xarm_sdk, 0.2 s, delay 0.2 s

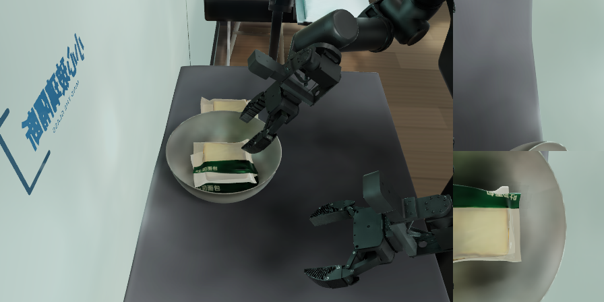R 395 -70 179, 61 6 -79, 10 -99 0, 95. L 267 232 198, 80 -11 -59, -14 -99 -1, 105. Camera 383 639 875, 5 -69 -73, -100 -8 1
right.set_servo_cartesian([394.7, -69.8, 179.3, 179.9, -37.7, 5.9])
right.set_gripper_position(768)
left.set_servo_cartesian([267.2, 231.6, 197.5, -179.4, -54.1, -8.3])
left.set_gripper_position(850)

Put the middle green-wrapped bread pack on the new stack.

right.set_servo_cartesian([419.4, -70.3, 167.7, 180.1, -37.8, 7.6])
right.set_gripper_position(770)
